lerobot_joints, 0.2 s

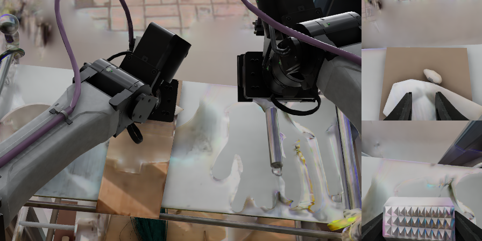R joints 16 115 109 -58 8 16, 473 -197 102, 46 -2 -89, -2 -100 1, 60. L joints -37 136 123 -42 -17 -22, 505 -11 39, 63 -10 -77, -16 -99 -1, 21. Camera -6 2 714, 56 -8 -82, -5 -100 6
{"right_j1.pos": 16.3, "right_j2.pos": 114.7, "right_j3.pos": 109.3, "right_j4.pos": -58.3, "right_j5.pos": 8.4, "right_j6.pos": 15.6, "right_grip.pos": 67, "left_j1.pos": -37.3, "left_j2.pos": 135.6, "left_j3.pos": 122.8, "left_j4.pos": -41.6, "left_j5.pos": -17.5, "left_j6.pos": -22.2, "left_grip.pos": 24}

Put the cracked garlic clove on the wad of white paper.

{"right_j1.pos": 16.3, "right_j2.pos": 114.7, "right_j3.pos": 109.3, "right_j4.pos": -58.3, "right_j5.pos": 8.4, "right_j6.pos": 15.6, "right_grip.pos": 45, "left_j1.pos": -37.3, "left_j2.pos": 134.3, "left_j3.pos": 122.1, "left_j4.pos": -41.7, "left_j5.pos": -17.2, "left_j6.pos": -21.9, "left_grip.pos": 25}
